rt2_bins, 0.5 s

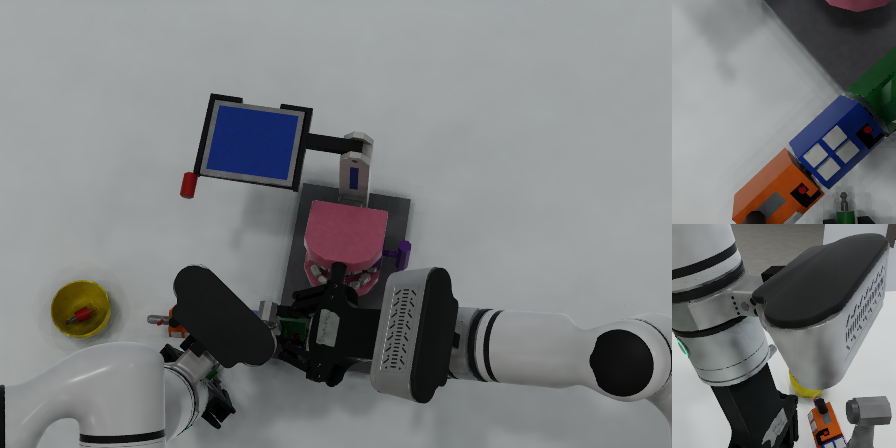R 309 69 119, 18 82 -54, 98 -18 6, 16. L 278 151 18, 27 -2 -96, -64 -75 -17, 11. Camera 91 13 1029, 33 1 -94, 3 -100 0

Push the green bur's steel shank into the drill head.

0 128 128 128 128 128 128 255 122 130 142 128 128 128 255
